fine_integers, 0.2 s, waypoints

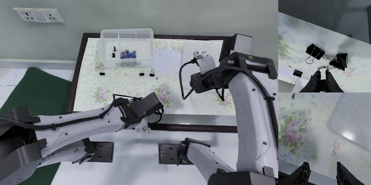R 256 -225 162, 32 11 -94, 34 -94 0, 34. L 199 -14 50, 49 -11 -86, -20 95 -24, 9. Camera 6 -13 662, 38 1 -93, 3 -100 0
25553,-22532,16210,-29931,-5195,-5274,3420,19924,-1361,5020,-3448,26138,-2506,912

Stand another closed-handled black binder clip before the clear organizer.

25563,-22516,16213,-29920,-5203,-5278,3436,19920,-1226,5846,-3439,26224,-2382,563
